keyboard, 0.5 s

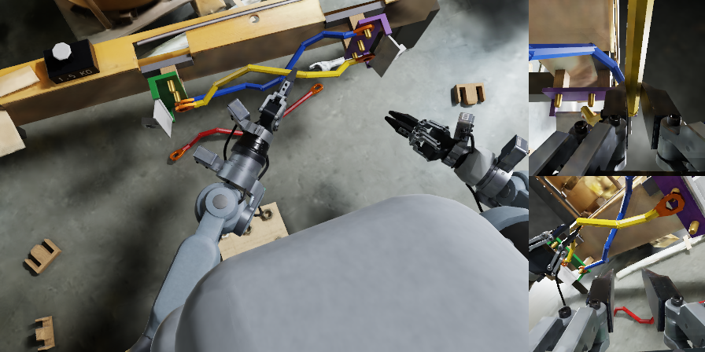R 258 921 284, -84 6 55, 47 59 66, 25. L 56 863 352, 47 -1 88, 1 -100 -1, 12. Camera 1206, 0 98 17, 100 0 0

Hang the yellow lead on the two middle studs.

L> a11 r1 w18 k1 l1 x12
